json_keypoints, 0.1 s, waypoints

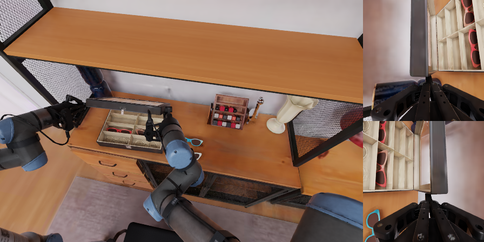R 639 81 214, 78 37 -50, 53 3 85, 0. L 621 445 214, 82 -30 -49, -53 -3 -85, 0. Camera 217 -73 855, 52 10 -85, 19 -98 0
{"right": {"points": [545.4, 36.6, 273.9, 634.0, 81.2, 205.5, 644.7, 81.7, 222.9]}, "left": {"points": [523.1, 480.9, 273.4, 615.7, 444.3, 205.7, 626.3, 444.9, 222.8]}}

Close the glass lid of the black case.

{"right": {"points": [523.3, 34.9, 253.0, 613.5, 80.9, 187.7, 623.6, 81.4, 205.3]}, "left": {"points": [499.7, 480.6, 252.5, 594.2, 444.0, 187.6, 604.2, 444.5, 205.0]}}
